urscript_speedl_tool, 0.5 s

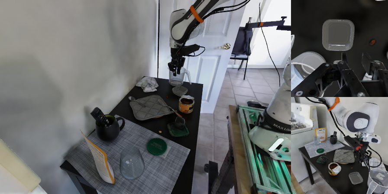R 188 373 837, 7 100 2, -76 7 -64, 28. Camera 530, -2 55 84, 100 3 0

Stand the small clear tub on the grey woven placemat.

speedl(in_tool([0.010, 0.006, 0.000, 0.02, -0.02, 0.06]), a=5)
rq_move(167)
